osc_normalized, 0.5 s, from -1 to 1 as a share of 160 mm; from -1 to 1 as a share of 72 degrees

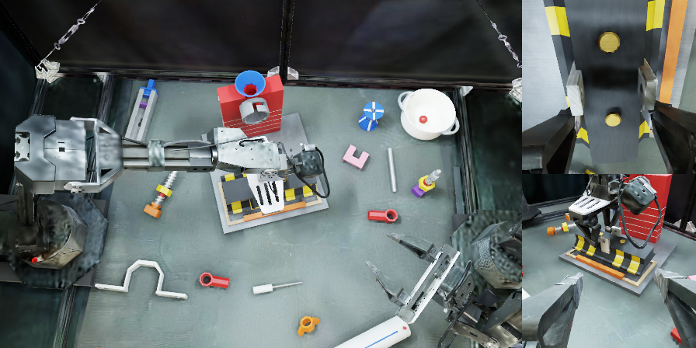R -22 -186 162, 60 80 -6, 80 -60 3, 60. L 128 51 60, 13 7 -99, -95 -28 -14, 48. Camera -180 24 943, 36 2 -93, 5 -100 0

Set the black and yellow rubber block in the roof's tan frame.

[0.000, 0.000, 0.000, 0.000, 0.000, 0.000, -1.00, -0.014, 0.018, -0.031, 0.015, 0.012, 0.005, 0.85]
